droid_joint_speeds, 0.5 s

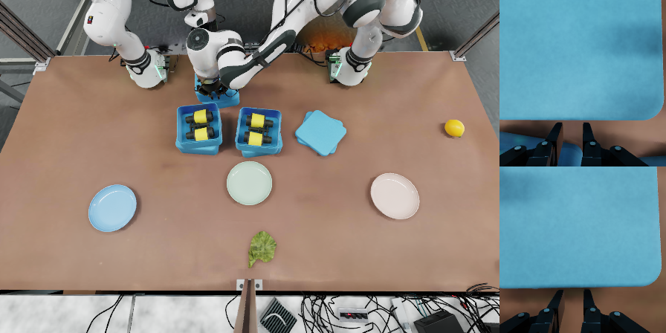R joints 80 -14 19 -163 -15 148 108, -26 -165 129, 21 1 -98, 8 -100 0, 24. L joints -48 43 -30 -86 11 122 99, 196 -148 129, -21 -1 -98, -8 100 0, 24. Camera 823 19 936, -33 -1 -94, 0 100 -1

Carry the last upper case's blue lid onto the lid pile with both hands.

[-0.01, 0.00, 0.01, 0.00, 0.01, 0.00, 0.00, 0.73, 0.00, 0.00, 0.00, 0.00, 0.00, 0.00, 0.00, 0.74]
